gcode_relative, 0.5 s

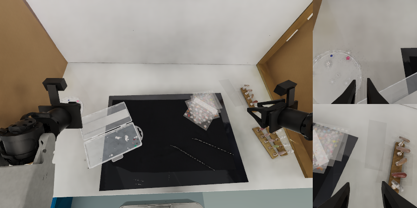R 508 -288 77, 67 25 -70, 38 -92 3, 42. L 518 311 62, 70 -1 -71, 0 -100 1, 14. Camera 297 84 508, 46 -7 -88, -3 -100 6

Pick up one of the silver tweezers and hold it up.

T1 G91 G1 X-70.8 Y58.4 Z-10.5 A-3.8 B6.7 C24.8 S28.0
T2 G91 G1 X0.0 Y0.0 Z0.0 A0.0 B0.0 C0.0 S15.6
